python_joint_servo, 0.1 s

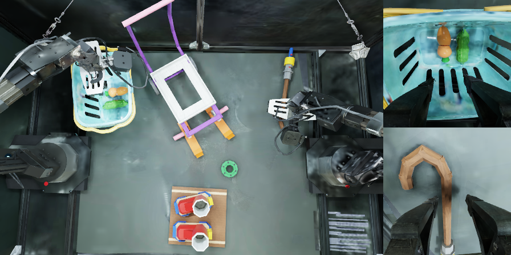R joints -45 -4 52 -4 40 -121, 184 -297 28, 6 -1 -100, 16 99 0, 36. L joints 55 -4 25 0 69 45, 256 294 152, -1 -1 -100, -99 -16 1, 36. Camera 3 7 866, 15 2 -99, 1 -100 -1
right.servo_j([-0.780, -0.069, 0.900, -0.070, 0.696, -2.118])
right.gripper.move(0.036)
left.servo_j([0.963, -0.077, 0.439, -0.002, 1.206, 0.786])
left.gripper.move(0.036)

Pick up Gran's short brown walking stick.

right.servo_j([-0.782, -0.038, 0.918, -0.075, 0.670, -2.107])
left.gripper.move(0.037)
